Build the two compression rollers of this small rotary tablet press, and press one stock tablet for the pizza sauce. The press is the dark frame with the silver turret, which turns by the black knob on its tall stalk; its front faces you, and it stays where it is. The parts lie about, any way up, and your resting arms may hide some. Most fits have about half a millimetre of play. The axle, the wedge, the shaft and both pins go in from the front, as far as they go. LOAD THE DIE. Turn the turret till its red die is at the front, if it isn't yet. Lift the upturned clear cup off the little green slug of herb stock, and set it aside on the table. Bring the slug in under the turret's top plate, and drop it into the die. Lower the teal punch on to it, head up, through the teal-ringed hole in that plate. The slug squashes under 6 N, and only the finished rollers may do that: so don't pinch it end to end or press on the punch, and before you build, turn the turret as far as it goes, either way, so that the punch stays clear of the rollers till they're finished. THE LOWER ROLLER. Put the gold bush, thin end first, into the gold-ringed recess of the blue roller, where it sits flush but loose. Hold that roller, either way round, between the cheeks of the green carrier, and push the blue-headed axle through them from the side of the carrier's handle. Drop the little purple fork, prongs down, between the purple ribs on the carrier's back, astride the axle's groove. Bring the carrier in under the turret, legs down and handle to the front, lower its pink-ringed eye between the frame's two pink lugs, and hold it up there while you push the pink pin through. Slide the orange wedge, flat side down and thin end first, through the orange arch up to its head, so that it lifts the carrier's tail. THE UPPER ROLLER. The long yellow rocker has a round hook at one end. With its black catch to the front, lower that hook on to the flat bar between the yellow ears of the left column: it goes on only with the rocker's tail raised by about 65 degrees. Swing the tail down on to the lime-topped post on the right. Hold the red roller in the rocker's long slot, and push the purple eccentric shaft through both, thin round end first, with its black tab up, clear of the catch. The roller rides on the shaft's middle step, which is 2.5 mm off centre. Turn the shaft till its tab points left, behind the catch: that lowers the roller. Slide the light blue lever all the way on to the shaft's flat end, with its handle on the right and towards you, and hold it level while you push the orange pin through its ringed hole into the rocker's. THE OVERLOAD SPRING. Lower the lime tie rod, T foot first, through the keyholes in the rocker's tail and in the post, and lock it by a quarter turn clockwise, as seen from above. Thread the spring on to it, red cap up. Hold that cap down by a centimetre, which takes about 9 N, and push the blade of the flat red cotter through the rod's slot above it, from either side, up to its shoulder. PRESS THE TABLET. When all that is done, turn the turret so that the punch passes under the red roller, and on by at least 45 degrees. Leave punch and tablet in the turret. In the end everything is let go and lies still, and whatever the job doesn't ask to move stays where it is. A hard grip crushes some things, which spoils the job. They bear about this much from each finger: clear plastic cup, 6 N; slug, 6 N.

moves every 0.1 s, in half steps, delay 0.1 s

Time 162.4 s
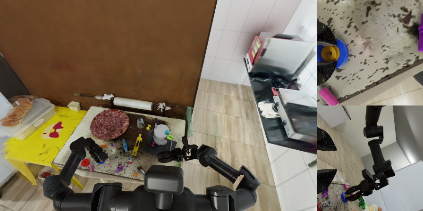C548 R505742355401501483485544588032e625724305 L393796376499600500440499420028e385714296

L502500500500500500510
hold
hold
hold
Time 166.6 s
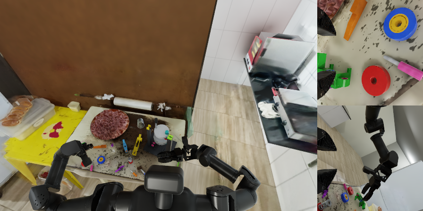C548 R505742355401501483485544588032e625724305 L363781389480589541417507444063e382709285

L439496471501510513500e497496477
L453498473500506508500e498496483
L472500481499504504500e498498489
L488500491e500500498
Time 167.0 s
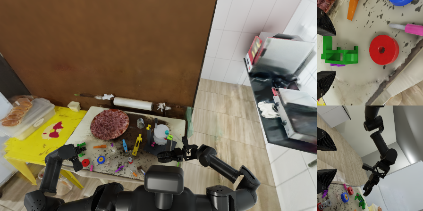C548 R505742355401501483485544588032e625724305 L352779384476587544413501451063e381708281

L497500497
hold
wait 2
L498506500500500502496
L498510500
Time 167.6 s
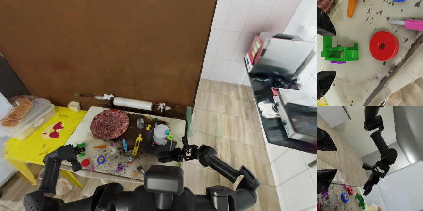C548 R505742355401501483485544588032e625724305 L351779383476586544413500451063e381708281

L500512502
L501510502
L499506504
L497504505
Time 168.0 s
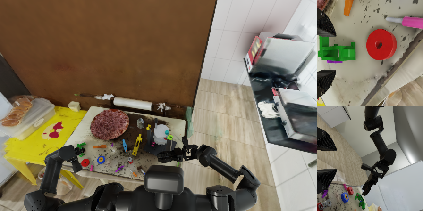C548 R505742355401501483485544588032e625724305 L351782383475587543413500451060e381708281

L497504503
L497504503
L499504504
L499504504
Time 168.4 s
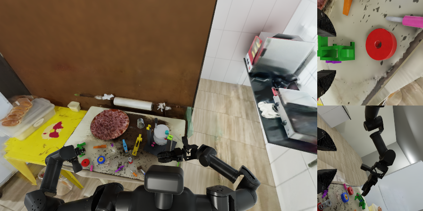C548 R505742355401501483485544588032e625724305 L351783383475587544413500451060e381708282

L499504504
L497502503
L497502503
L497502505
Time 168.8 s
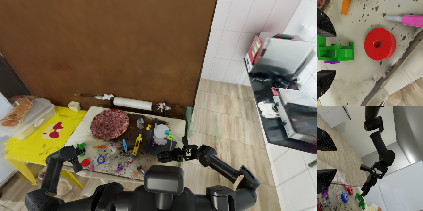C548 R505742355401501483485544588032e625724305 L351784384475587543413500451060e381708282

L497504505
L497504503
L499502504
hold
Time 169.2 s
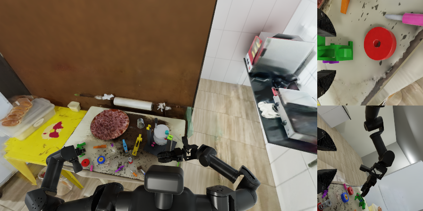C548 R505742355401501483485544588032e625724305 L350785384475587543413500451060e381708282

hold
hold
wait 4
L500506502
L498510501
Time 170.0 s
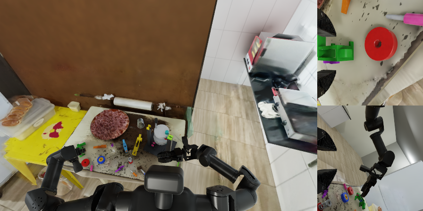C548 R505742355401501483485544588032e625724305 L350785384475586544413500451060e381708283

L498512501
L498512501
L498510501
L498508501
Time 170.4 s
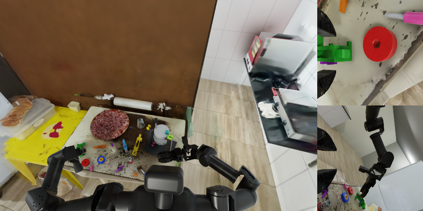C548 R505742355401501483485544588032e625724305 L350787385475586544413500451060e381708283

L498506501
L498506501
L498506501
L498506501
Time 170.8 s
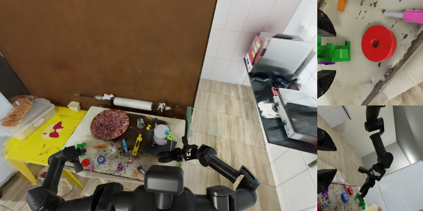C548 R505742355401501483485544588032e625724305 L350789385475586544413500451060e381707284

L498506501
L498506501
L498504501
L498506500
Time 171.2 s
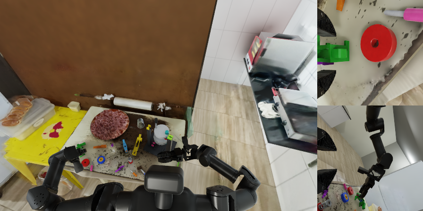C548 R505742355401501483485544588032e625724305 L350790386475586544413500451060e381707285

L498506500
L500506502
L500506502
L500504502
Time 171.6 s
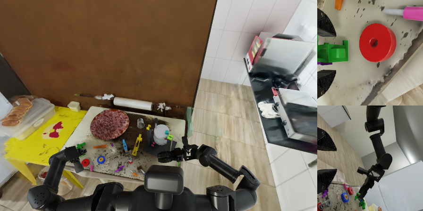C548 R505742355401501483485544588032e625724305 L349791386475586544413500451060e381707285

L498504501
L498502501500498500460
L498502500500498500460
L500500500500500500460
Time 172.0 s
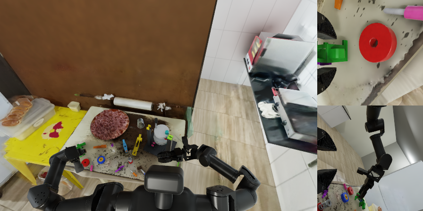C548 R505742355401501483485544588032e625724305 L349791386475586544413500450042e381707286

L500502498500500500468
L500502498500500500468
L500502498500500500468
hold
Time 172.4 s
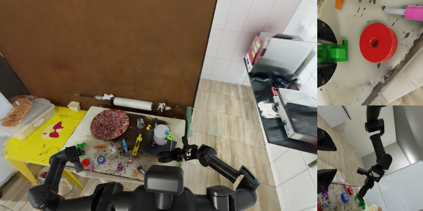C548 R505742355401501483485544588032e625724305 L349791386475586544413500450033e381708285

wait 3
L500490498
L500478498
L500468502
L499468506
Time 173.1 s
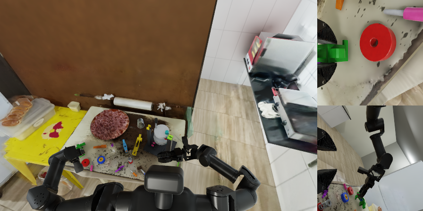C548 R505742355401501483485544588032e625724305 L349790385475587543413500450033e381707285

L505468505500502500490
L510468502500504500490
L512466503502506500490
L512468503
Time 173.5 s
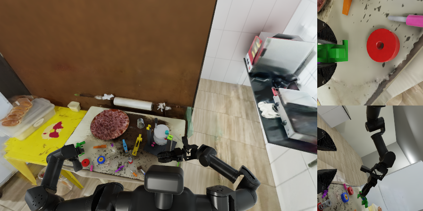C548 R505742355401501483485544588032e625724305 L351784386476587544412500452033e381706284

L510476502500504500490
L512484503
L514490501502506500490
L516492502502506500490
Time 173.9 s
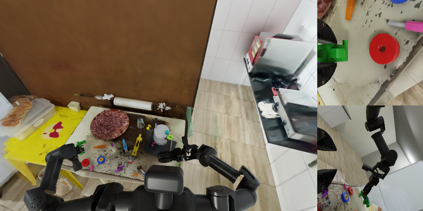C548 R505742355401501483485544588032e625724305 L353780385477587544411500454033e381706283

L512494501
L510492502500504500490
L512494503
L510494502502504500490
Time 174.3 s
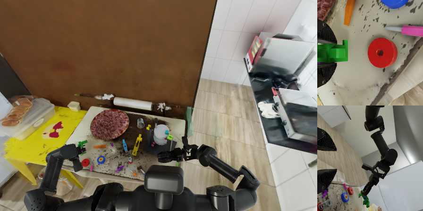C548 R505742355401501483485544588032e625724305 L356780385479587545410500457033e381707282

L510494502502504500490
L508494500
L506494501500504500490
L506494501
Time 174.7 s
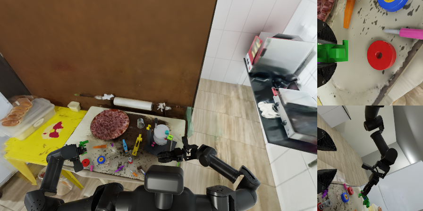C548 R505742355401501483485544588032e625724305 L358780385480587546409501459033e381708281

L504494501
L505492503
L506494501500502500490
L506496501
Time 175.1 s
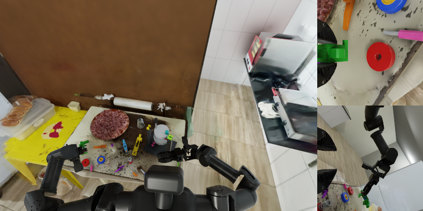C548 R505742355401501483485544588032e625724305 L359779385481587546408500460033e381708281

L506496501502504500490
L506494501
L506494501
L505494503500502500490
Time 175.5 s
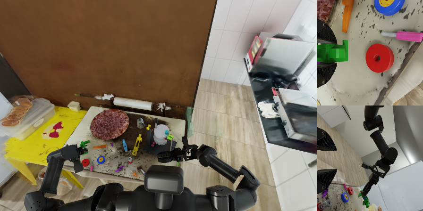C548 R505742355401501483485544588032e625724305 L360779385481587546408500462033e381708280

L505496503
L505494503
L503494503
L501494502
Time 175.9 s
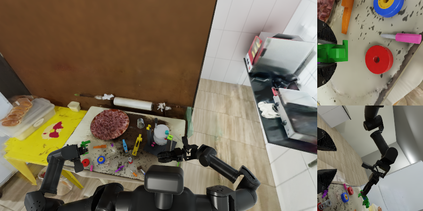C548 R505742355401501483485544588032e625724305 L361779384482587546407501463033e381708280

L500494502
L500496502
hold
hold
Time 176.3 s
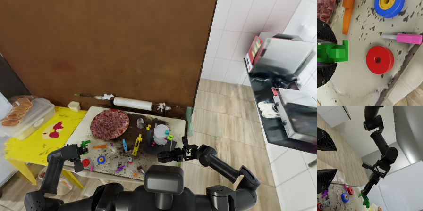C548 R505742355401501483485544588032e625724305 L361778385482587546407501463033e381707281

L502492509501504502490e497492503
L514474530504514509490e493476511
L536452558506526518490e488452524
L572438580509540523490e487430540
L617442591509554525490e492416554
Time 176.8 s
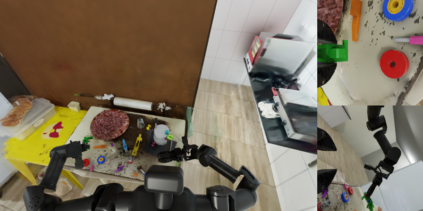C548 R505742355401501483485544588032e625724305 L366771393481583552403494475033e380701285

L667460586507566524490e500410570
L720486567501576521490e511410587
L766520529495586513490e526416600
L786548478488590506490e539428606
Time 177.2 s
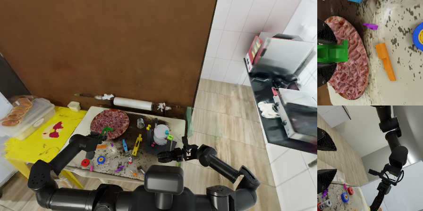C548 R505742355401501483485544588032e625724305 L404764410498579562405479523033e381684300

L787572423482588500490e549444606
L771582376477584495490e559460602
L733576344475574492490e559474590
L683564339476562490490e555486574
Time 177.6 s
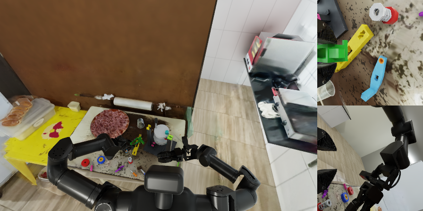C548 R505742355401501483485544588032e625724305 L460776393533584543436487575033e391673320

L631546360478548491490e545494555
L570526409487528495490e527500533
L525510465494510499490e509500512
L504504493
